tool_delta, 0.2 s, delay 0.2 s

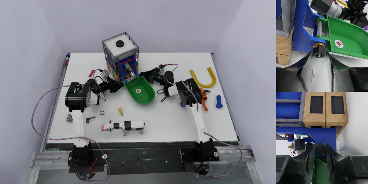R 52 922 701, -82 -1 57, 0 100 1, 22. L -93 914 614, 85 -1 52, 48 -36 -80, 25. Camera 981, 2 86 52, 100 -2 0

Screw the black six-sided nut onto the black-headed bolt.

R500500500500500500478 L499505500501500548475
